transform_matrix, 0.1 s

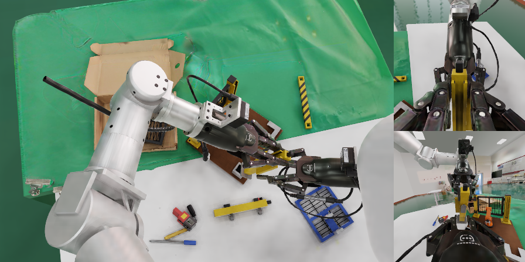R 312 -13 134, 23 94 -25, 95 -28 -15, 36. L 319 -42 221, -31 -80 -51, -95 28 15, 20. Camera 148 184 988, 33 -5 -94, -15 -99 0
right matrix: 0.213 0.948 0.235 0.312 0.199 -0.277 0.940 -0.013 0.957 -0.153 -0.248 0.134; gripper: 0.036
left matrix: -0.020 -0.949 -0.314 0.319 -0.530 0.276 -0.802 -0.042 0.848 0.151 -0.509 0.221; gripper: 0.020

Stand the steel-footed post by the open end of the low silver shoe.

right matrix: 0.209 0.949 0.238 0.314 0.201 -0.280 0.939 -0.009 0.957 -0.148 -0.249 0.132
left matrix: -0.020 -0.949 -0.314 0.319 -0.532 0.276 -0.801 -0.042 0.847 0.151 -0.510 0.222; gripper: 0.000
